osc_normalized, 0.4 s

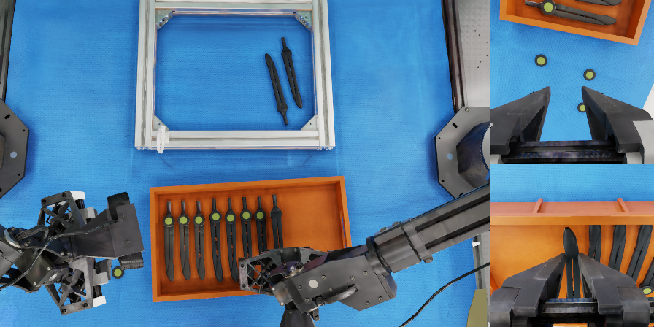R -183 -79 39, 11 0 -99, -8 100 -1, 12. L -162 197 127, 4 -22 -97, -96 -27 2, 30. Camera -162 16 787, 19 -4 -98, 1 -100 4

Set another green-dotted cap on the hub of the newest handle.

[0.000, 0.000, 0.000, 0.000, 0.000, 0.000, 1.00, -0.132, 0.200, -0.191, -0.126, -0.017, -0.439, 0.04]
